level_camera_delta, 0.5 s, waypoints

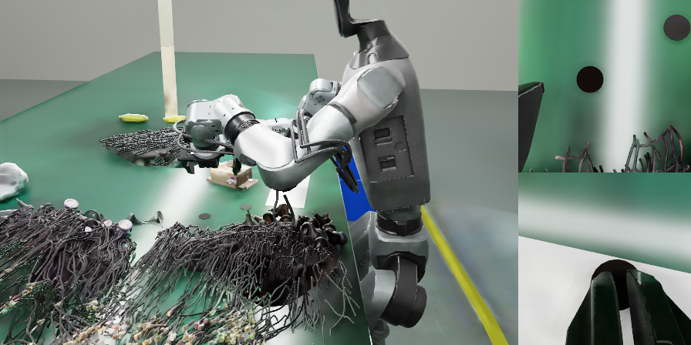R 71 453 1204, -41 91 -2, -4 1 100, 5. L -89 350 875, 5 79 61, 100 0 -8, 82. Camera 468, 0 37 93, 100 0 0

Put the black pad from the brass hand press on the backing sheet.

R488451486502460500529 L500500500
